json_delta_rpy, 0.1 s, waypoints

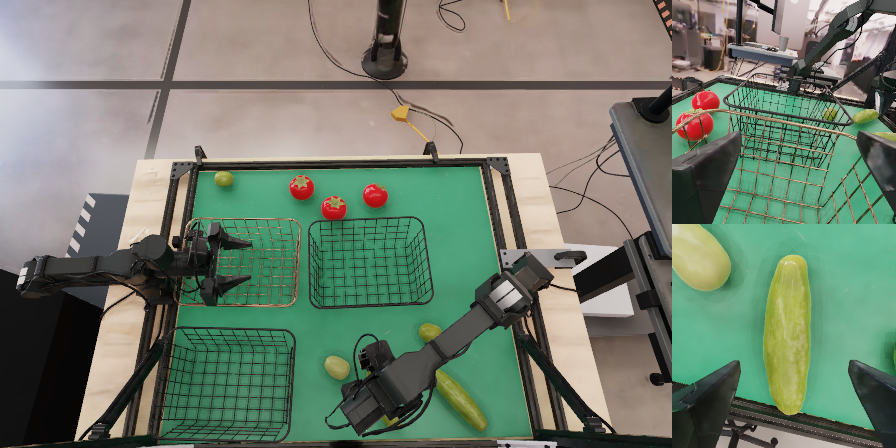R -255 -86 89, 3 0 -100, 30 -95 1, 74. L 13 216 164, 5 -100 -7, -98 -6 17, 80. Camera -309 12 1033, 43 0 -90, -2 -100 -1

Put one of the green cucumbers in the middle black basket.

{"right": {"position": {"x": -3.6, "y": 2.1, "z": -36.8}, "rotation": {"roll": 0.4, "pitch": 0.1, "yaw": 0.4}, "grip": 0.94}, "left": {"position": {"x": 0.0, "y": 0.0, "z": -0.2}}}
